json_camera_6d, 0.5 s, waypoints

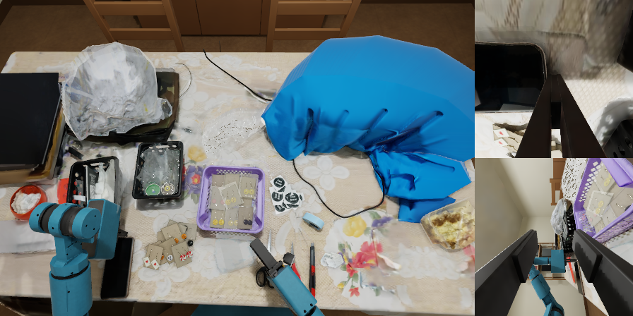R 47 211 580, -61 -71 34, 3 41 91, 40. L -349 231 730, 4 40 92, -5 -92 40, 0. Camera 766, -3 -40 -92
{"right": {"position": [0.047, 0.211, 0.580], "rotation": [0.789, -0.570, 0.229, 0.028, 0.406, 0.913], "gripper": 0.040}, "left": {"position": [-0.349, 0.231, 0.730], "rotation": [-0.998, 0.062, 0.019, -0.049, -0.916, 0.399], "gripper": 0.000}}

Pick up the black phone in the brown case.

{"right": {"position": [0.047, 0.211, 0.580], "rotation": [0.789, -0.570, 0.230, 0.027, 0.406, 0.913], "gripper": 0.040}, "left": {"position": [-0.349, 0.277, 0.711], "rotation": [-0.998, 0.058, 0.012, -0.048, -0.912, 0.406], "gripper": 0.000}}
